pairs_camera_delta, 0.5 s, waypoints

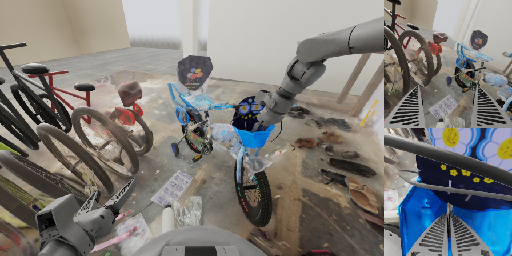R 287 42 720, -18 67 72, 90 -18 39, 3. L -240 188 491, -2 -25 97, 94 -33 -7, 119. Base. Camera 997, 0 -83 -56

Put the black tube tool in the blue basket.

R: position x=+0 y=+0 z=+1 rotation rx=-0.1 ry=+0.0 rz=+0.2 grip=+15 | base forward=+0 left=+0 turn_left=+0.0
